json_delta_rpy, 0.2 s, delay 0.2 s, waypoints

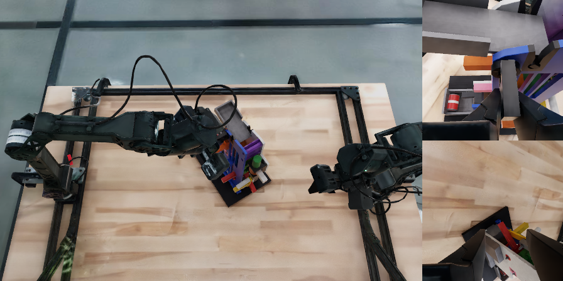R -57 -241 221, -14 57 -81, -20 79 58, 34. L 56 2 262, 35 -61 -71, -86 -51 1, 9. Camera -310 11 1041, 43 1 -90, 0 -100 -1

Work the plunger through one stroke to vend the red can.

{"right": {"position": {"x": 0.0, "y": -0.1, "z": 0.3}, "rotation": {"roll": 0.0, "pitch": 0.0, "yaw": 0.1}, "grip": 0.44}, "left": {"position": {"x": 0.7, "y": 0.1, "z": -1.0}, "rotation": {"roll": 0.4, "pitch": -0.6, "yaw": -0.1}, "grip": 0.30}}
